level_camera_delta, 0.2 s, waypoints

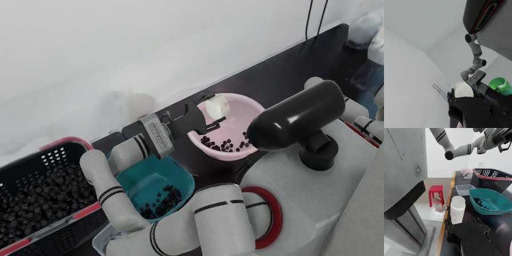R 159 935 637, -59 54 -60, -71 0 71, 62. L 57 702 706, 84 -6 54, 43 68 -59, 57. Camera 1074, 0 74 67, 100 0 0

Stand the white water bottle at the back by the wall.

R500500500500500500501 L575524479522534541485
